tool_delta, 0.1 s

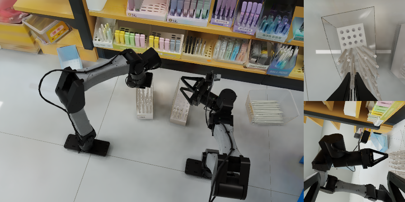R 127 819 599, -82 -7 57, 5 98 19, 97. L -44 931 675, 8 96 27, 98 -3 -19, 7. Camera 1100, 0 84 54, 100 0 0

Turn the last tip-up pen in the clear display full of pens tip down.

R500500500500500500501 L498501512503497501493
